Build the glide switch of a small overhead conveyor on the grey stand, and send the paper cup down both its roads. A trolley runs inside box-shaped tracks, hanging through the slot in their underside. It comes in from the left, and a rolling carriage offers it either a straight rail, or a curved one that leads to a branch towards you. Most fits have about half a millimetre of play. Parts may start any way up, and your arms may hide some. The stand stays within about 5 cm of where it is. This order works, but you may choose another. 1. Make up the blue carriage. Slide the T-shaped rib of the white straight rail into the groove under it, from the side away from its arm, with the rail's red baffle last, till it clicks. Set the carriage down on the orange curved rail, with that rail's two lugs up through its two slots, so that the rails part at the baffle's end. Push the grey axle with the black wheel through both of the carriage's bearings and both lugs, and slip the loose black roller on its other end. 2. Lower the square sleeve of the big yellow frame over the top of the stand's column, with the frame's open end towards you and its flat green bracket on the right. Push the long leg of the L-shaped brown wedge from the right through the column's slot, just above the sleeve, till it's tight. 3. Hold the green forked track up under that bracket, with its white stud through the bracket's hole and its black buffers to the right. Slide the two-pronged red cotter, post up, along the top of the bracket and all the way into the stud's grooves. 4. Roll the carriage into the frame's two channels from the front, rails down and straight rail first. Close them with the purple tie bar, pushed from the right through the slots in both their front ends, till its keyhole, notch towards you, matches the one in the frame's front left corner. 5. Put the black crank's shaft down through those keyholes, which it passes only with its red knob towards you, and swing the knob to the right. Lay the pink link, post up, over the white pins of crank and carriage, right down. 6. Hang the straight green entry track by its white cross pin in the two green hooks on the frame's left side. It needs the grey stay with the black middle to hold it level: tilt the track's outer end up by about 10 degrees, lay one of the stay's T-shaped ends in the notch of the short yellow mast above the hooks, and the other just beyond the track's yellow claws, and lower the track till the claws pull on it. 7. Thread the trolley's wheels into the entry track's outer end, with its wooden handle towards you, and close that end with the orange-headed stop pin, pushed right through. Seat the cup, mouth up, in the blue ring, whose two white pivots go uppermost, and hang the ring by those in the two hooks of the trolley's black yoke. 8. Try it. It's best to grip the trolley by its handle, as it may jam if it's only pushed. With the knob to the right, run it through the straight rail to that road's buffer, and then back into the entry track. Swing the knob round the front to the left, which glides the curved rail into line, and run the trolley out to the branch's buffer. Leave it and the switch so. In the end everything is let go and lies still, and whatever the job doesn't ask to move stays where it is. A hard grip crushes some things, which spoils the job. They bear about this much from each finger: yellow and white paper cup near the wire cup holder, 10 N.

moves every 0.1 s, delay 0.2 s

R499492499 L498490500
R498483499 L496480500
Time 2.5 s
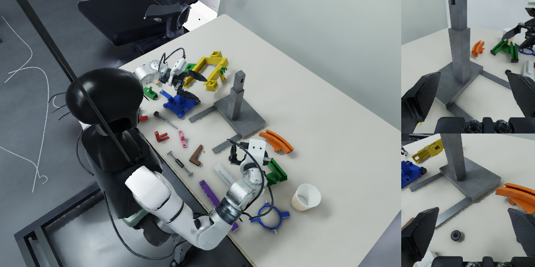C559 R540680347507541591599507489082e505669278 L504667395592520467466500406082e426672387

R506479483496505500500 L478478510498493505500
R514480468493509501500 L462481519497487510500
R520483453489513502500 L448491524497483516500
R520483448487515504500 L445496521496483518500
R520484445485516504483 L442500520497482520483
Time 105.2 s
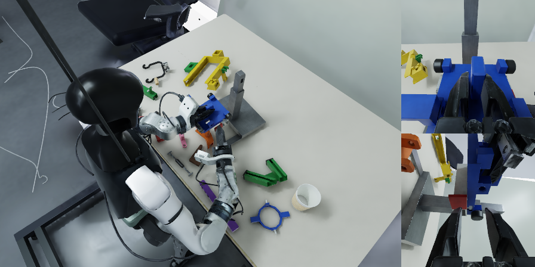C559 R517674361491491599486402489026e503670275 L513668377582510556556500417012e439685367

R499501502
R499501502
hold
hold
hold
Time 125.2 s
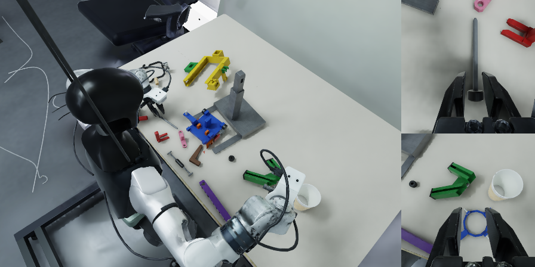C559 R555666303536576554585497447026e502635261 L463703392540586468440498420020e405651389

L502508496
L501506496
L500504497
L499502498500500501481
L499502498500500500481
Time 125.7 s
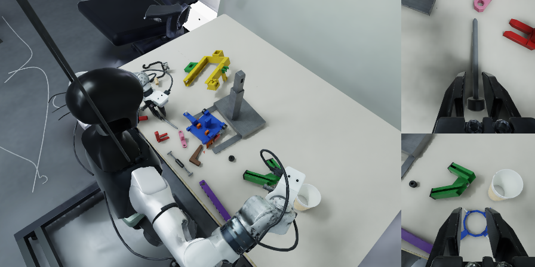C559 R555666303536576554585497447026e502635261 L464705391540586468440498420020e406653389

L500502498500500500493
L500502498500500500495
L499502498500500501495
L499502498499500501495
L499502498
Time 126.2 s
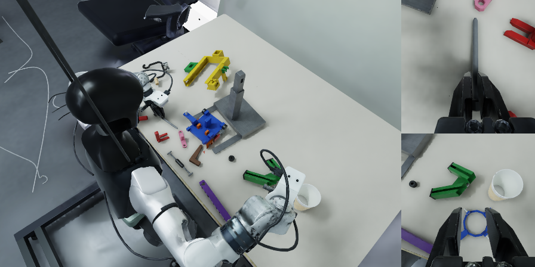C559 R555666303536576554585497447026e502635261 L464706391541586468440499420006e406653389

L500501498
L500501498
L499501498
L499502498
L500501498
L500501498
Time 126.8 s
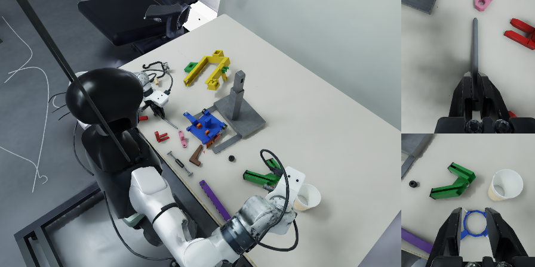C559 R555666303536576554585497447026e502635261 L464706391540586468440498420006e406653389

L499502498
R491501509503495503495 L500496499
R482502519506490505495 L501491500500501500495
R469502532511483508500 L507479494493498496495
R460502540513479510500 L514468486485496491495
R455502543515476510500 L519455478478495487495
R453501544515475511500 L518450475475494486495
R452501543515475511500 L518445474474495484495
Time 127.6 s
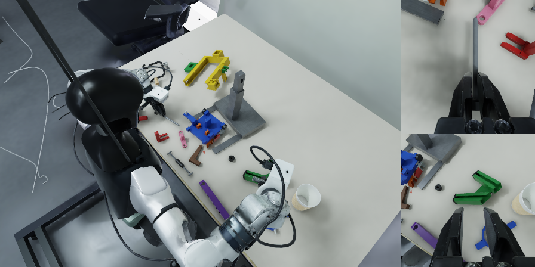C559 R544665316516569570594511468022e503636261 L467698389547579460445491417006e405651389

R452502543514475512500 L518443473472495483495
R452502542515475512500 L515442473471496482495
R452503541514475513500 L512441473471497483495
R452503540514475514500 L508451477476499485495
R451508539512475515500 L505458481480500487495
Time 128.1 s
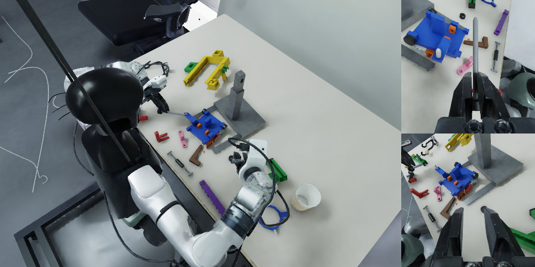C559 R525663336478550584596526510022e507639266 L473677379566546441450468419006e403650388

R452509537510475514500 L501475488488501492495
R454507536509476512500 L501485493495501495495
R456503536510476510500 L501492495499502497495
R456502537511476509500 L500495496
R454502536511475508500 L500495496
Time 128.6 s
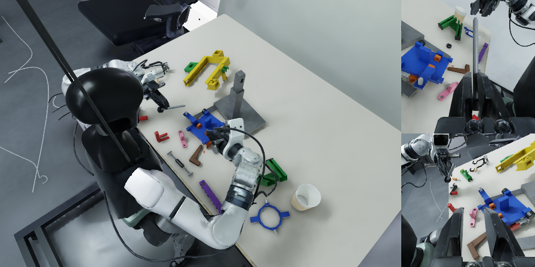C559 R505663355440524576578536551022e514652281 L474667375571530436448460424006e401651387

R453500535511475507500 L500495496
R462502525507480504500 L500496497
R470502517505485502500 L500497498
R482502508503491500500 L500498499
R489499504502495499500
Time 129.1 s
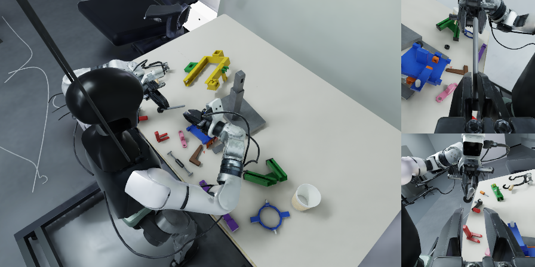C559 R488663369417507556555533577022e516661299 L474666374570528435447460425006e401651387

R494498500501497499500
R494497500
R494497500
R494497500
R496498500
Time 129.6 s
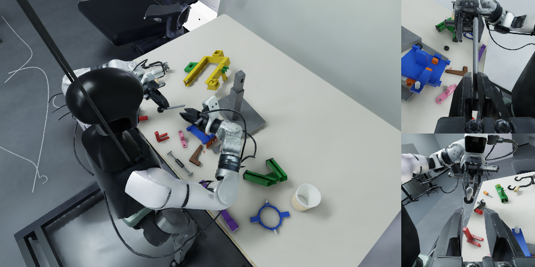C559 R486663370416507553552533579022e515661302 L474666374570528434446461426006e401651387

R497498499
R498498500
R498499500
hold
hold
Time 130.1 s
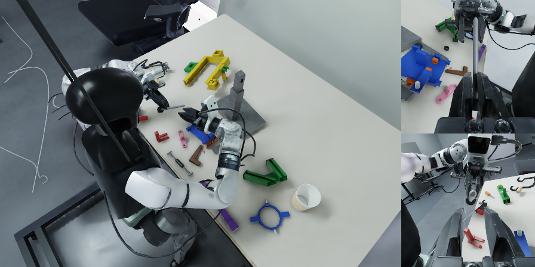C559 R485663370415507552551532580022e515661302 L474666374570528434446461426006e401651387

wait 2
R495501502
R490502504500502500500
R491502504
R492502504
R493501504
R493501504
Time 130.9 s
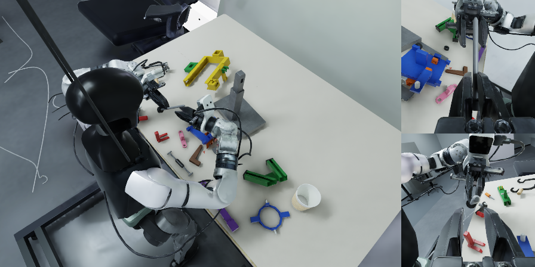C559 R482663371415507553552531579022e515662303 L474666374570528434446461426006e401651387

R493501504
R494501504
R494501504
R494501503
R496500502
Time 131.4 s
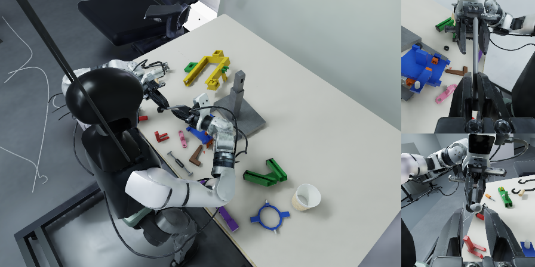C559 R479663373416506553552531579022e514663304 L474666374570528434446461426006e401651387

R498500501
R499500500500499500479
R500500500500500500479
R500500500500500500492
R500500500500500500495
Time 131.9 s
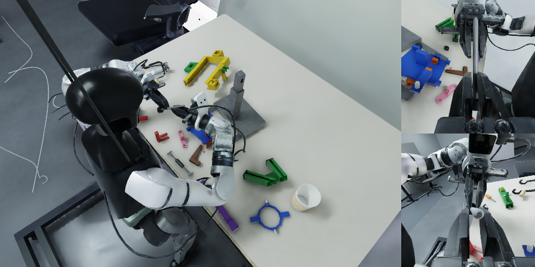C559 R478663374416507553552531579006e514663305 L474666374570528434446460426006e401651387

R500500500500500500495
R500500500500500500495
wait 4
L500500500500500500514
L500500500500501500513
L495498504500501500509
L491497507
L490497512
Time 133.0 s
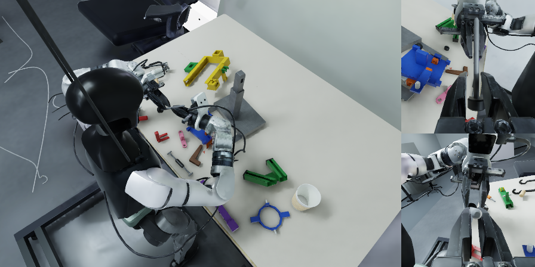C559 R478663373416507553552531579006e514663305 L474666374569527433445461427017e401650387

L495497512
L495498510
L495499510
L494499511
L494498511
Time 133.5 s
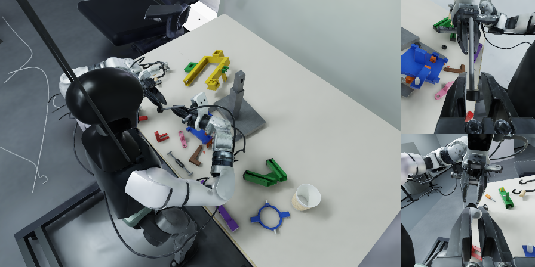C559 R478663373415507553552531579006e514663305 L470665376568527432444460427017e400649386

L494498510
L495498510
L497499508
L499500506
L500501505
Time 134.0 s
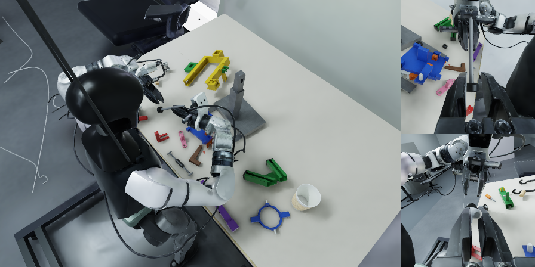C559 R478663373415507553552531579006e514663305 L468664378569527433444460427017e399648386

L500501505
L500501505
L500501504
L500501503
L500501502
hold
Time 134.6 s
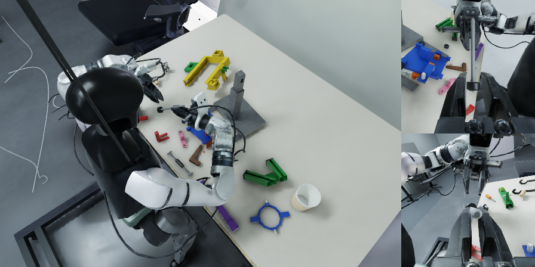C559 R478663373415507553552531579006e514663305 L468664379569528433445461426017e399648386

hold
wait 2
R510503497499503499495
R519506493497506497495
R534503490497512495495 L509500502505501494500
R542498488498515494495 L517500503510500489500
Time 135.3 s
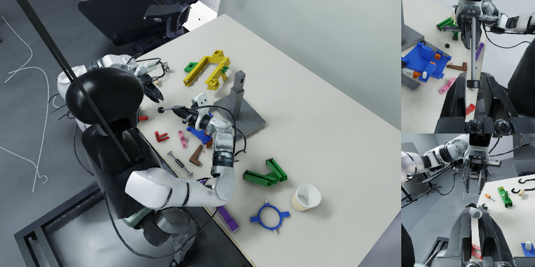C559 R481665373418509556556532577006e514662302 L468664379569528434445461426017e400649386

R545487489502518494495 L533499503517500481519
R543477490506519494495 L542500501521500477519
R538468490509518493495 L551496494524503475511
R538464489510518491495 L552495490524504475500
R529468490509515492495 L543495489520503480500
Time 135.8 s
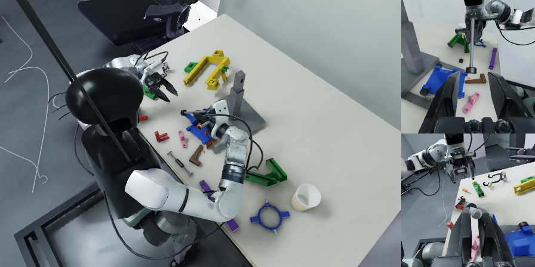C559 R500660367436516575577524560006e516658292 L483661380576521438437498422035e408656389

R523473492507512494495 L532497488515503485500
R512483495505506497495 L517499492508502493500
R506491498503503499495 L507499496504501497500
R503497499 L501500498
R503499499 L501499498
